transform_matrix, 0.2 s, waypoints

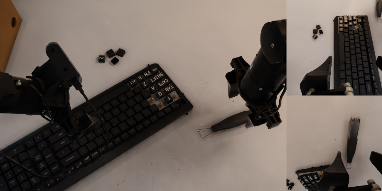R 315 -173 63, -2 5 -100, -91 -41 0, 64. L 296 143 94, 35 -47 -81, -80 -60 1, 100. Camera 21 -1 674, 45 4 -89, 6 -100 -2
right matrix: 0.414 -0.910 -0.024 0.315 -0.909 -0.414 0.048 -0.173 -0.053 0.002 -0.999 0.063; gripper: 0.064
left matrix: 0.492 -0.798 0.349 0.296 -0.644 -0.603 -0.470 0.143 0.586 0.007 -0.810 0.094; gripper: 0.100

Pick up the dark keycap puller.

right matrix: 0.414 -0.910 -0.022 0.313 -0.909 -0.414 0.048 -0.172 -0.053 0.000 -0.999 0.051; gripper: 0.044
